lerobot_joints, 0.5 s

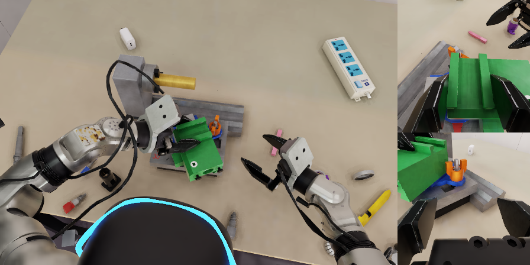R joints -46 -55 61 24 64 -19 42, 349 -74 92, 44 87 -22, 89 -45 -1, 70. L joints -49 57 -34 -14 -62 40 -16, 334 62 126, 51 -70 -50, -80 -59 1, 47. Camera 46 -38 710, 44 13 -89, 28 -96 0
{"right_j1.pos": -45.8, "right_j2.pos": -55.3, "right_j3.pos": 60.9, "right_j4.pos": 23.7, "right_j5.pos": 64.4, "right_j6.pos": -19.4, "right_j7.pos": 41.6, "right_grip.pos": 85, "left_j1.pos": -48.8, "left_j2.pos": 57.1, "left_j3.pos": -33.6, "left_j4.pos": -13.9, "left_j5.pos": -62.3, "left_j6.pos": 40.3, "left_j7.pos": -15.5, "left_grip.pos": 57}

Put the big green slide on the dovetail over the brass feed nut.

{"right_j1.pos": -45.8, "right_j2.pos": -55.3, "right_j3.pos": 60.9, "right_j4.pos": 23.7, "right_j5.pos": 64.4, "right_j6.pos": -19.4, "right_j7.pos": 41.6, "right_grip.pos": 86, "left_j1.pos": -50.4, "left_j2.pos": 56.8, "left_j3.pos": -34.2, "left_j4.pos": -9.4, "left_j5.pos": -60.0, "left_j6.pos": 38.5, "left_j7.pos": -19.2, "left_grip.pos": 55}
